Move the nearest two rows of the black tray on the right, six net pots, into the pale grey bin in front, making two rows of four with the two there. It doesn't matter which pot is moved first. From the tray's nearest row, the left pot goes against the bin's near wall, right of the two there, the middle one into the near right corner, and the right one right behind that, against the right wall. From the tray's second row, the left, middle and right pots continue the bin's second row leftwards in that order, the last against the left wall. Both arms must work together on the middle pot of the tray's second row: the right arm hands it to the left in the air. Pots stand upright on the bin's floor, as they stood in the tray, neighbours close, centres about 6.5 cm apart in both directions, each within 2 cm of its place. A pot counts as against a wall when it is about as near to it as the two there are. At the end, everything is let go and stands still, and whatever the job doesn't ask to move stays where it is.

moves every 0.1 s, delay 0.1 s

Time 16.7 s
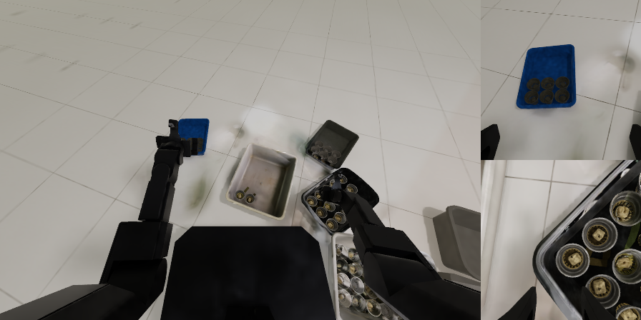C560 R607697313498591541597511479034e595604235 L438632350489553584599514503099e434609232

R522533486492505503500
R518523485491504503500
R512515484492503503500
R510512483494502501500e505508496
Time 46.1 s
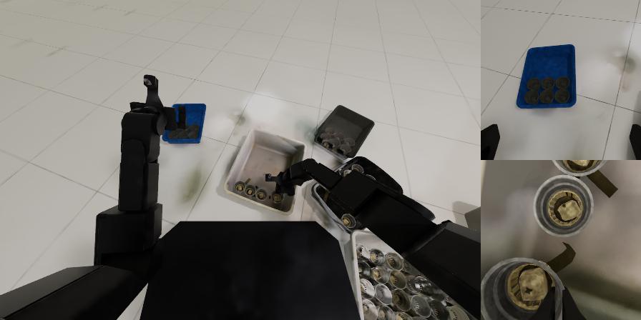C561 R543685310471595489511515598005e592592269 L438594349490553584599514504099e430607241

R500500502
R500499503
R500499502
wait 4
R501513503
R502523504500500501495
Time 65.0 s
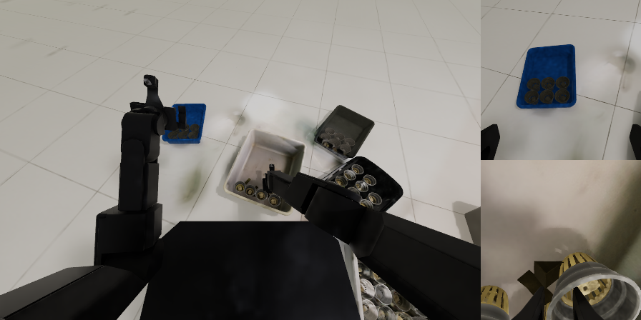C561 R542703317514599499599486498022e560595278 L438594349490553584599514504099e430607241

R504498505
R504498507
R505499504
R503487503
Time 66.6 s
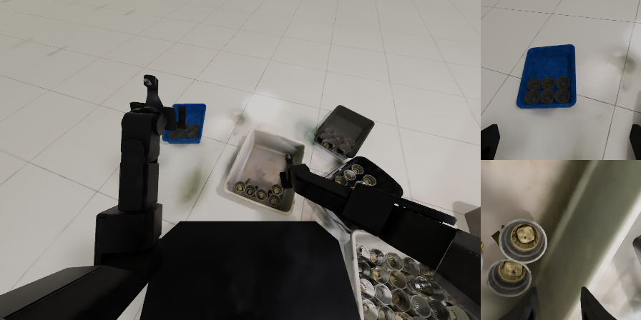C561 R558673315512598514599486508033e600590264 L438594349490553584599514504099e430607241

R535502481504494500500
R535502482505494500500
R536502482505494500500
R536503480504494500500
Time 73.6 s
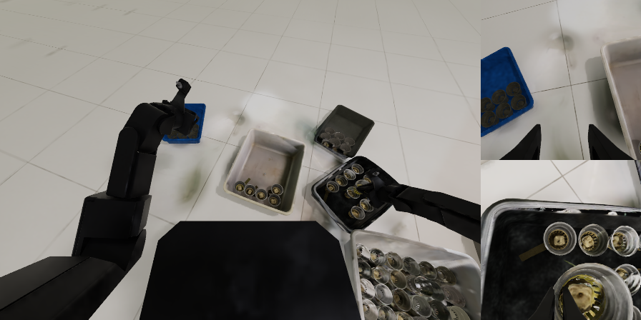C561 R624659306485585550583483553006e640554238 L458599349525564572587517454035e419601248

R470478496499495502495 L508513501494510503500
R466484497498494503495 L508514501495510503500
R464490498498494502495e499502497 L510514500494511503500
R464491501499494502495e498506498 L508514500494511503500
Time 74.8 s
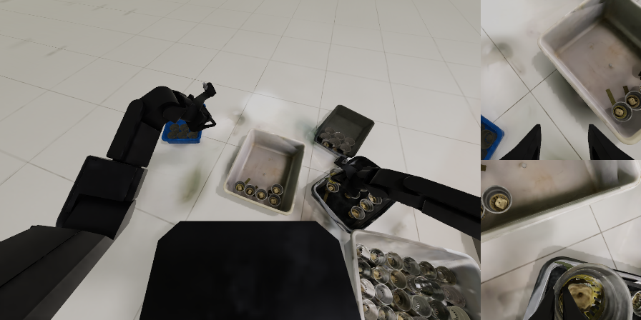C561 R591644311475586545567482572006e639555240 L474604349550576541550513414035e413590265

R451498502499492504495 L506514501494510503500
R452498503499493504495 L507513501494510503500
R451499502499492504495 L509515499494511503500e501484519
R453499502499492504495 L511514500494510502500e503484519
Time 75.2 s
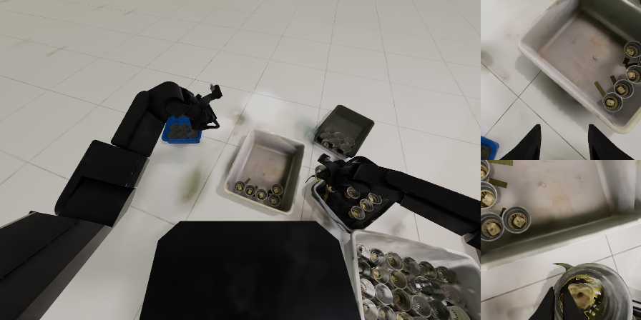C561 R575643314471586542559482578006e635562245 L479607348554580526532509406035e413584273

R453499502498492504495 L508514499494510503500
R453500502498492503495e481522514 L508515499493510503500
R454500502499493503495e480522513 L511514499494510502500
R452501502499494504495 L514514500494511502500
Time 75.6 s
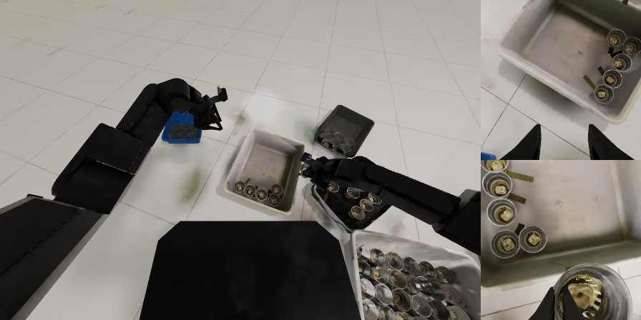C561 R560643315467586538551483584006e629569250 L481609348553584513516504401035e414578281

R455501504499493503495 L520514497493512501500
R457501504499493503495 L520513498493511501500
R457504501498493502495 L518514498494511502500e519484522
R458506501497493501495 L517516497494511502500e521482522
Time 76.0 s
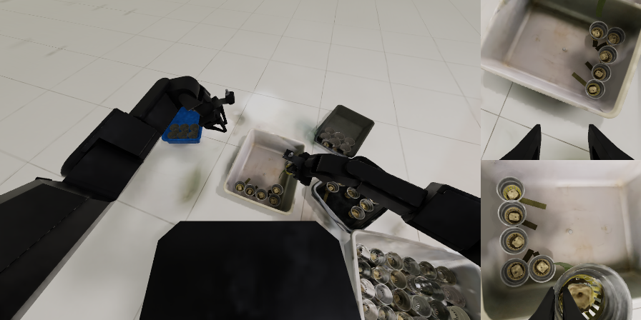C561 R545641318462585536544482588006e622575256 L486612347553585498499499400035e420573289

R458504503498494502495 L515516497494511503500
R458504503498494502495 L516518497494510503500
R458505501497494502495 L518520496494511503500
R460505502498494502495 L519518495493510502500e533485519
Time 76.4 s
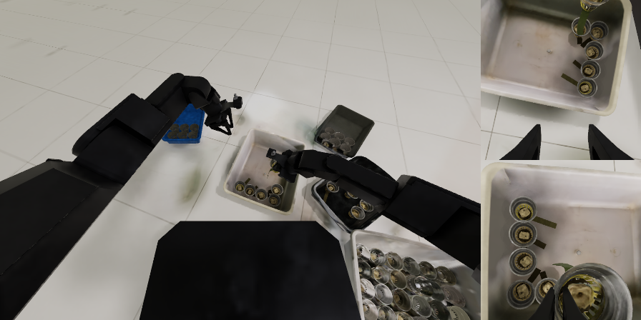C561 R531642320459585532537483591006e613580263 L490617346548587485481494402035e427566297

R458504502499494501495 L521517495493508500500e531477521
R460505501498495500495 L513519496496510504500
R460504501497495502495 L515517493495509503500
R472503499498496502495e479507508 L517511493496506501500
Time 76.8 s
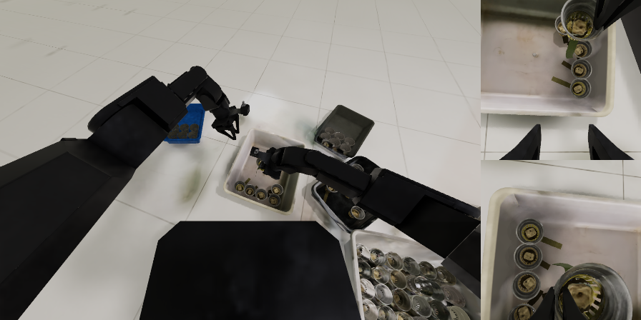C561 R517642323457585530531483594006e604584269 L496623345545585473468487406035e438558304

R479504499498497501495e483506505 L511513495499503503500e518487508
R481505498497498501495 L505515495e510493504
R478505497497498501495 L497517495499501505500
R478503498 L501513496
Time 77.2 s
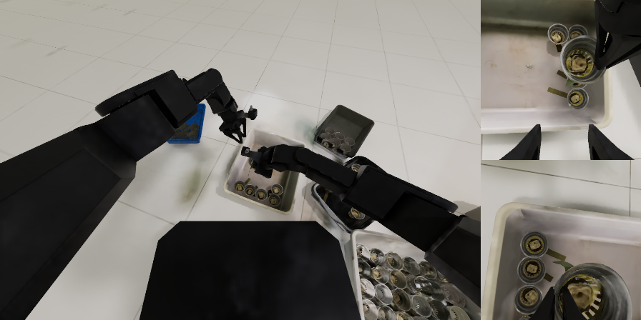C561 R510643323456586527528484595006e598586272 L501626343544584469464485408035e444553307

R482501499 L502511498
R485502498 L506509496
R486503497499498501495 L507510495
R485503497 L507510495
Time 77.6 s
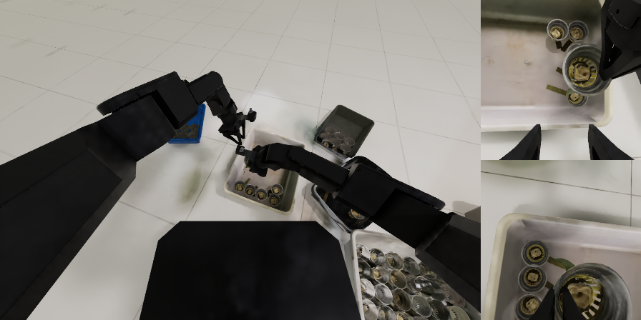C561 R506643324456585527527484595006e595587274 L501627343543585470465485408035e445553308

R484502496498497501495 L506511494e510497502
R485501497498497501495 L506511494e509496502
R489501497 L499509497500502503500
R491502495 L500504500
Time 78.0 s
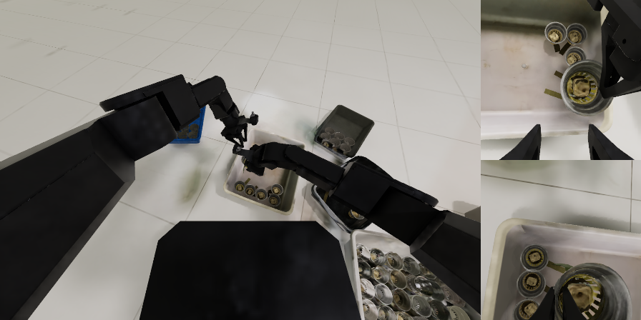C561 R504642325456585527526483595005e593587275 L502630341543585469464484408035e446552308

R492503494 L501503500
R492503494 L503503499
R492503494 L503503499
R492503494 L503503499
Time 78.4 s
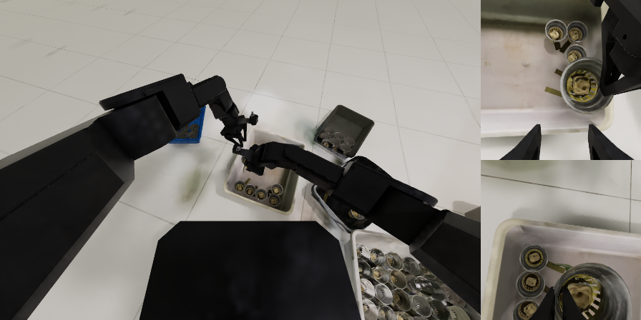C561 R504643325456586527526483595005e592587275 L502630342543585469464484408035e447552308

R493501496 L503503499
R496500499 L502502499
L501502500
hold
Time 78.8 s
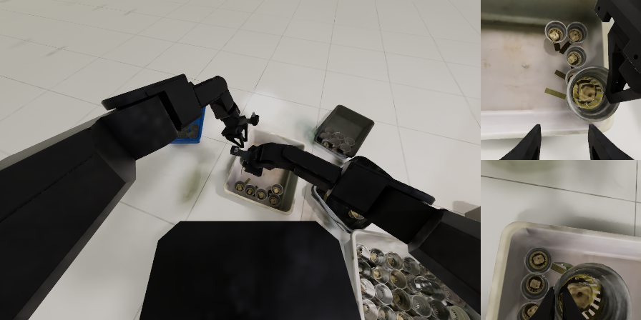C561 R502643324455586525525485596005e591587276 L503630341542585469464484408035e447552308

R500502499
hold
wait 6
L506512496
L511521493
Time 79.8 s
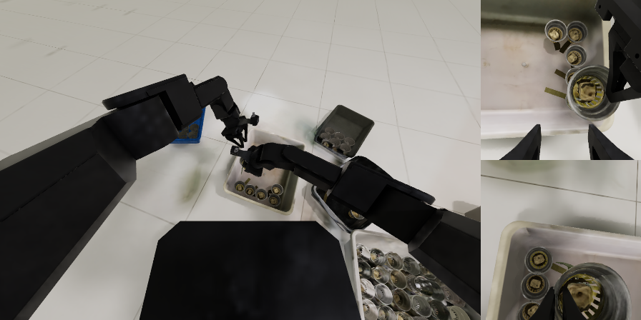C561 R502643324455586525525485596005e591587276 L503631342542585469464485408035e448552308

L510518490
L507521487498500501500
L504521489
L503519489
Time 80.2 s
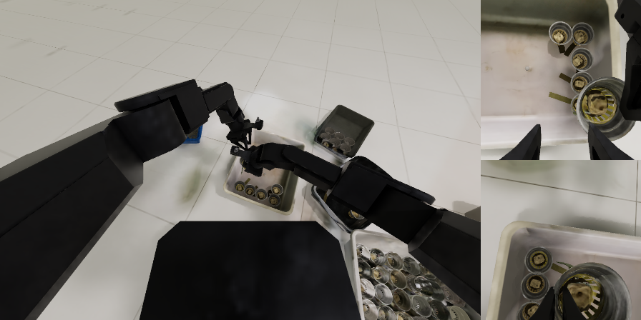C561 R502643324455586525525485596005e591587276 L507635341542586471464486408035e452553308

L504516488498497500500
L503513488499494500500
L506510487498493496500
L500508489498495496500e483511494
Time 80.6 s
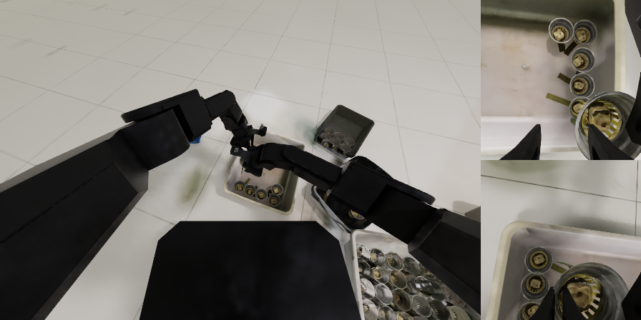C561 R502643324455586525525485596005e591587276 L510641338541587473468486406035e452559306

L496507492498495498500e485506496
L489510493
L496507493498498499500
L498510491498497499500
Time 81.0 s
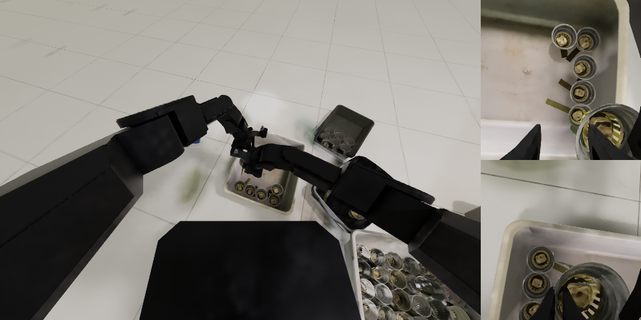C561 R502644323455586524524485596005e591587276 L511641337543587475473486405035e449561305

L498509491498498498464
L497507490498499498464
L496505494499499499479
R499497502 L499504490497501498500
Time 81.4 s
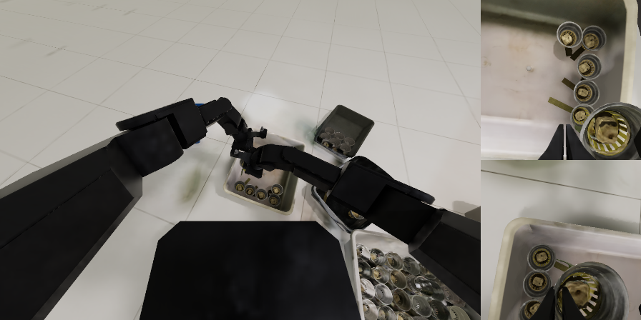C561 R502645323456587524524486596005e591587276 L511643338544587478476487404002e448562304

R499498501 L500505490497500498500
R498498500 L498505492
R498498500 L499505492
R498498500 L499506492
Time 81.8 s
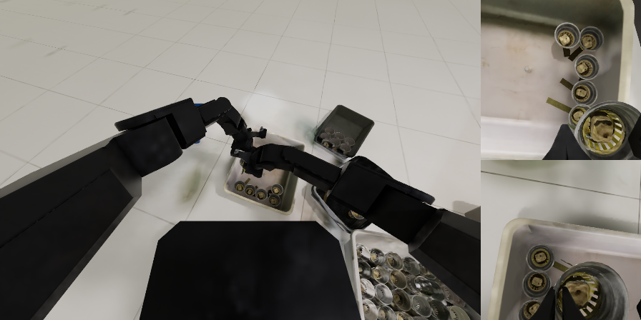C561 R503644323456586524524486596005e591587276 L511643337544587477475487404000e448562304

R498498500 L500505493
R498498501 L500503495
R498498501 L501503496
R499498501 L501503496
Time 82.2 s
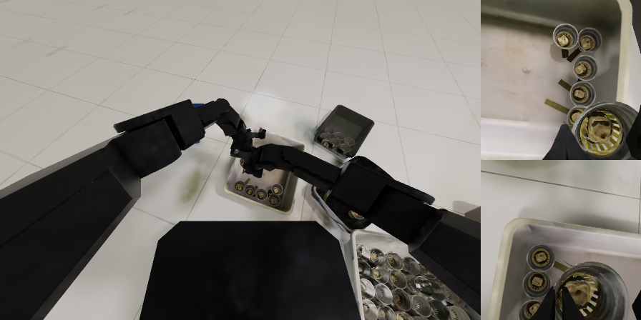C561 R503644323456586524524486596005e591587276 L510643336545586476476486404000e447563304

R499499501 L500504496
R499499501 L500504496
R499499501 L500504496
L501504496
R499499501 L501504496
L500504496
R499499501501500500495 L496499498497500499500
L494495499494500497500
R499500500502500500495 L492494505495499499500
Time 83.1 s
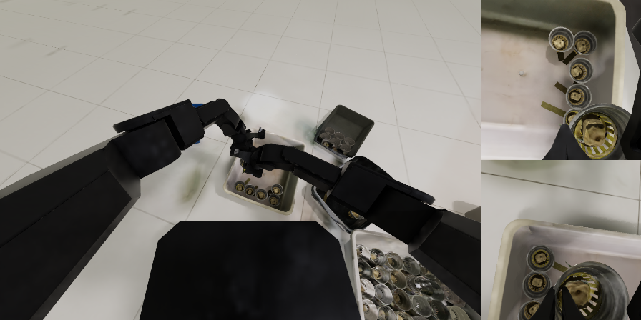C561 R502644323455586524524485596005e591587276 L510642335548583473475483405000e447562304

R500502501503500499495 L488495509498499502521
R502505499504500498495 L491495510499499502521
R502506497504500498495 L491495510499499501516
R500505496504500498495 L489495512499499502500
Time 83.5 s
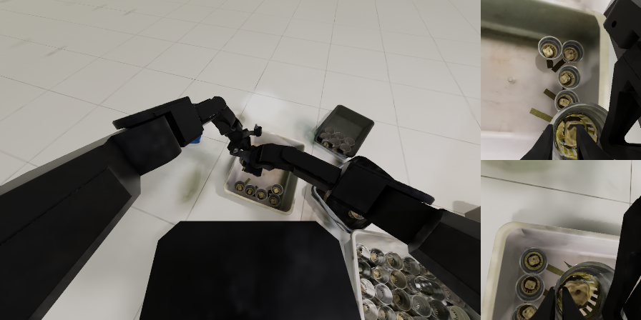C561 R502643325456585529525480595005e591587276 L509640334551579466474477406018e448561305

R500505493 L490498511500499503500e509486507
R500507493503499498495 L490498512500498504500e509486507
R501508494506499497495 L490496511500499503500
R501507493503499498495 L492497511
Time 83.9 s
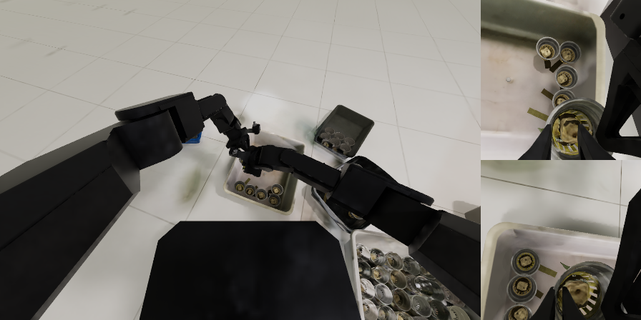C561 R502642326458583535525474593005e591588275 L508638335552577464474475407019e450558306

R501507491 L492499510502499503500
R502507493 L495498509502499502500
R502507493 L495498509502499502500
R502507493 L495498509502499502500
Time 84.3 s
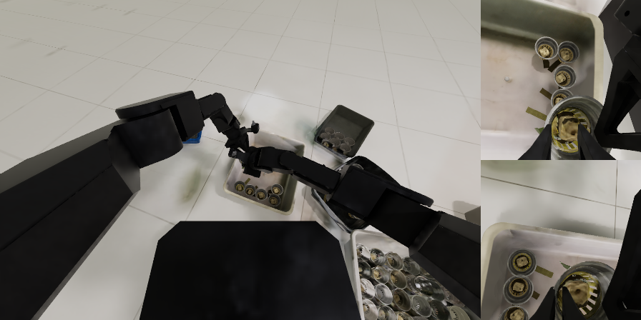C561 R502642326458583537525472593005e591588275 L507638334552577463474474407019e451557307

R502507493 L495498509502499502500
R502506495 L495498509
R502506496 L498498506
R502506498 L501498503
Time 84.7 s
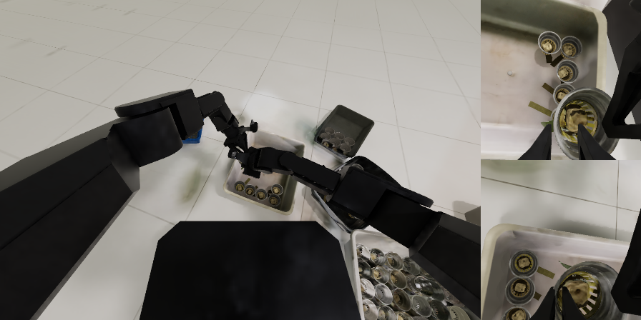C561 R501642325457583536525472593005e591588275 L505638336551579465475474407019e451556307

R502505499
R502503500 L502499500
R502503500 L502499500
R502503500 L503499500
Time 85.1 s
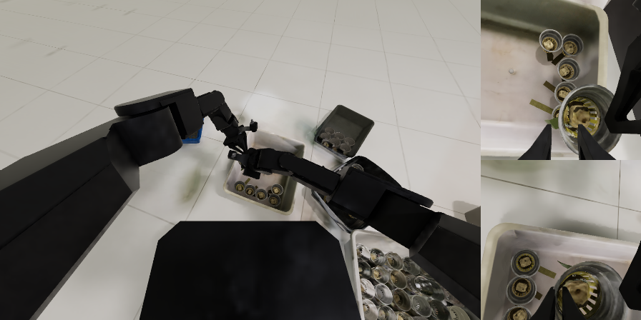C561 R501643324457583536524472593005e591589274 L504638337550579465475474407019e451556307

R502503500 L502499500
R502502500 L502500500
R502502501
R501502501
R502502501
R501502501
R501501500
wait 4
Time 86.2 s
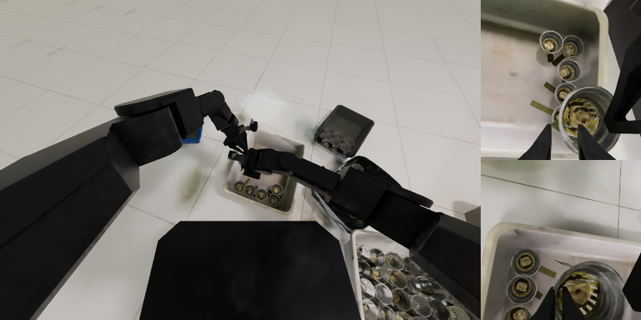C561 R501643324458583536524472593005e591589274 L505638337550579465475475407019e451556307

hold
hold
hold
hold
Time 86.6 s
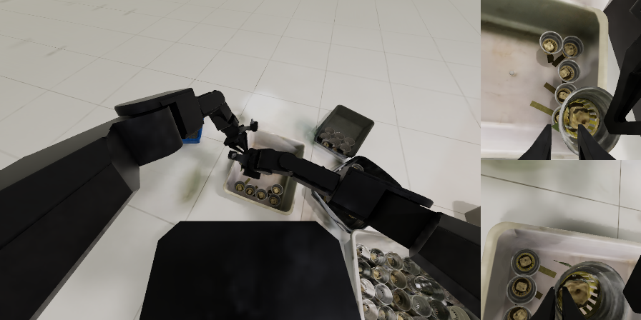C561 R501643324458583536524472593005e591589274 L505638337550579465475475407019e451556307

hold
hold
hold
hold
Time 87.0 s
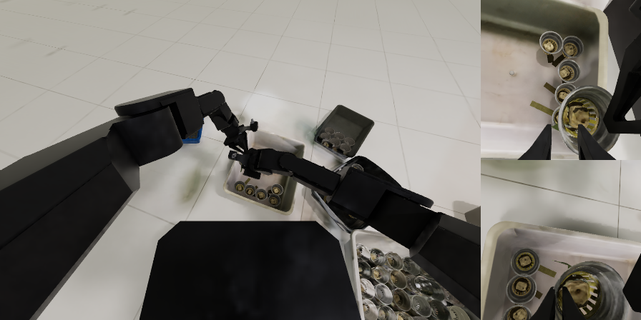C561 R501643324458583536524472593005e591589274 L505638337550579465475475407019e451556307

hold
hold
hold
hold
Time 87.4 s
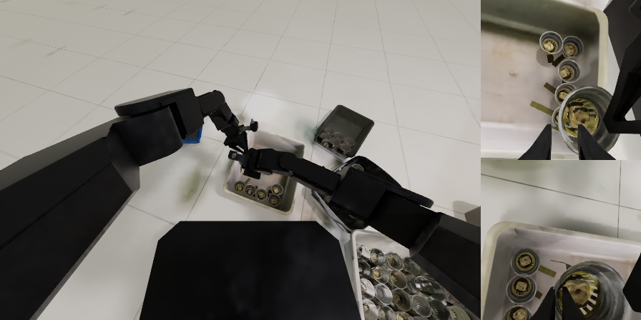C561 R501643324458583536524472593005e591589274 L505638337550579465475475407019e451556307

hold
hold
hold
hold
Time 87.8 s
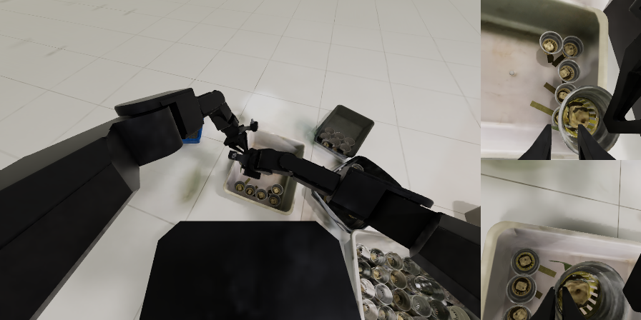C561 R501643324458583536524472593005e591589274 L505638337550579465475475407020e451556307

hold
hold
hold
hold
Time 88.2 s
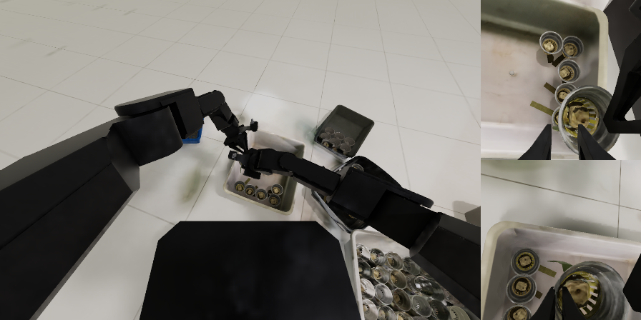C561 R501643324458583536524472593005e591589274 L505638337550579465475475407020e451556307

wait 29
L503505498499500501500
L506509497
L506512496499501503500
L501511497499500504500
